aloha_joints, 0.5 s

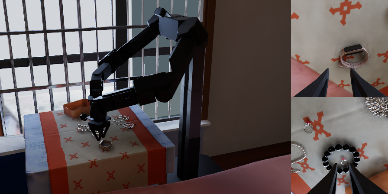R joints -50 15 73 -66 -47 25 79, 563 -58 60, 0 -4 -100, 96 -26 1, 20. L joints 50 -32 -61 55 53 -26 -74, 623 277 69, -1 0 -100, -71 -70 0, 37. Torso joints 40. Base. Camera 913 1697 795, -32 -88 -34, -94 34 0
[0.870, -0.563, -1.064, 0.959, 0.916, -0.460, -1.290, 0.37, -0.872, 0.269, 1.277, -1.156, -0.816, 0.441, 1.383, 0.20, 0.040, 0.000, 0.000, 0.000]

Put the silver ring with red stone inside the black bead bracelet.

[0.870, -0.563, -1.064, 0.959, 0.916, -0.460, -1.290, 0.38, -0.833, 0.189, 1.322, -1.240, -0.839, 0.094, 1.433, 0.22, 0.040, 0.000, 0.000, 0.000]
